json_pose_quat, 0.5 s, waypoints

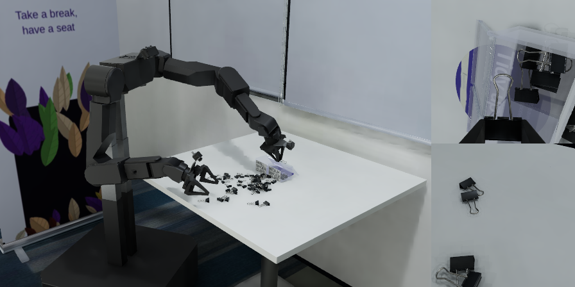R 447 -230 69, 94 0 -34, 0 -100 0, 99. L 627 97 87, 24 34 -91, -37 -83 -41, 24. Camera 987 -1670 802, -32 88 -34, 94 34 0
{"right": {"position": [0.447, -0.230, 0.069], "rotation": [0.001, -0.820, -0.002, -0.573], "gripper": 0.099}, "left": {"position": [0.627, 0.097, 0.087], "rotation": [0.198, -0.953, 0.213, -0.080], "gripper": 0.024}}

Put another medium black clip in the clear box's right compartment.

{"right": {"position": [0.449, -0.230, 0.071]}, "left": {"position": [0.637, 0.094, 0.081], "rotation": [0.192, -0.962, 0.163, -0.108], "gripper": 0.019}}
